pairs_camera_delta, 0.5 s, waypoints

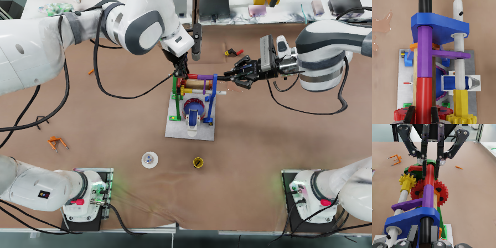R 159 -182 703, -86 8 51, 9 -95 30, 16. L -3 -193 719, 27 37 89, -8 93 -37, 18. Camera 930, -3 -33 -94

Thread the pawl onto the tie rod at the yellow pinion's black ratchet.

R: position x=-1 y=+1 z=+0 grip=-16 | L: position x=+2 y=+1 z=+0 rotation rx=-0.5 ry=+0.1 rz=+0.0 grip=+15
